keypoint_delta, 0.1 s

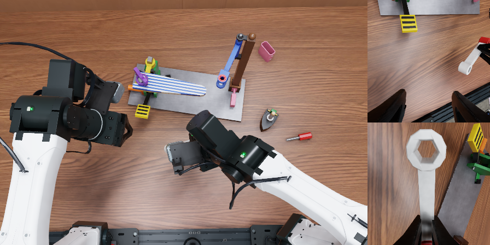R 32 771 213, -35 86 38, -23 -47 85, 11. L -144 671 215, 37 91 19, 91 -32 -26, 47. Camera 912, 0 95 33, 100 0 0

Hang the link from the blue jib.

R515486498473482518476489495 L528499509528479473530500483
